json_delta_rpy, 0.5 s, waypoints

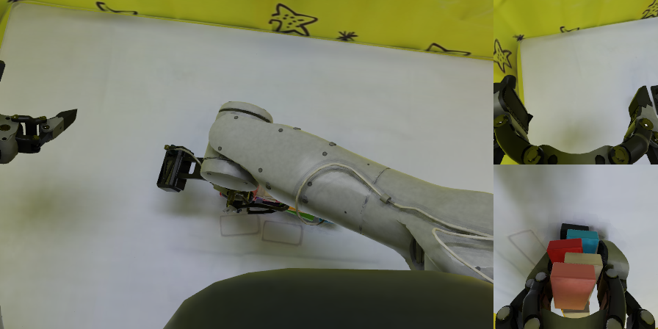R 400 52 16, 0 0 -100, 98 -18 0, 48. L 462 341 232, 80 -22 -56, -26 -96 1, 121. Camera 171 33 1014, 26 1 -97, 5 -100 0

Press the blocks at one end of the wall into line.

{"right": {"position": {"x": 0.1, "y": 0.0, "z": 0.0}, "grip": 0.13}}
